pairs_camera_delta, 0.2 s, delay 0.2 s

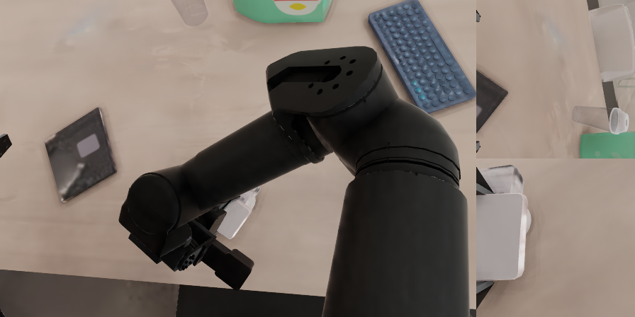R -29 109 687, 39 -7 92, -48 83 26, 80. L -495 -67 678, 46 -56 69, 88 37 -29, 107. Camera 717, -20 -27 -94

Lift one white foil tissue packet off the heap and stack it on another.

R: position x=-4 y=-9 z=-29 grip=-41
